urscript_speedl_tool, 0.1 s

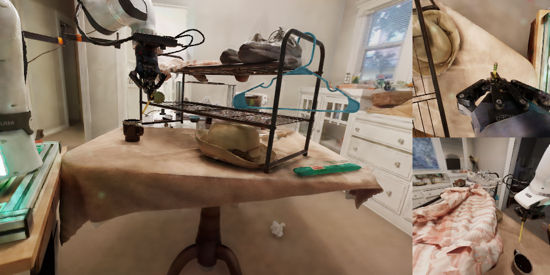R -189 49 746, 17 95 -27, -86 1 -52, 7. Camera 247, 1 23 97, 100 -6 0

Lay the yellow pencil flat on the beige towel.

speedl(in_tool([0.047, -0.027, 0.110, -0.01, -0.53, 0.02]), a=5)
rq_move(254)
